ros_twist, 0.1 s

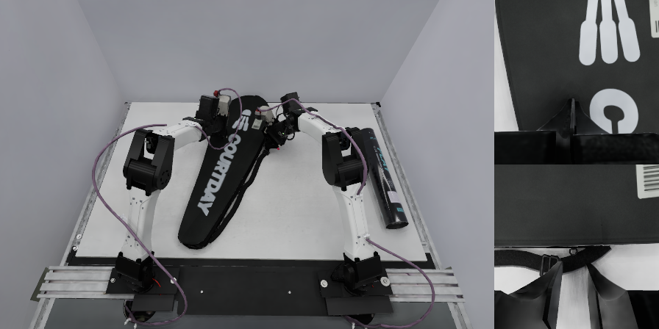R 511 -78 24, 25 64 -73, 93 -37 -1, 21. L 558 98 47, 70 -32 -64, -36 -93 7, 0. Camera -163 -7 854, 57 1 -82, 1 -100 -1

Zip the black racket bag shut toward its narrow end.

right_twist: {linear: {x: 0.001, y: 0.014, z: -0.014}, angular: {x: 0.00, y: 0.00, z: 0.00}}
right_gripper: {position: 0.021}
left_twist: {linear: {x: 0.000, y: 0.000, z: 0.000}, angular: {x: 0.00, y: 0.00, z: 0.00}}
left_gripper: {position: 0.000}
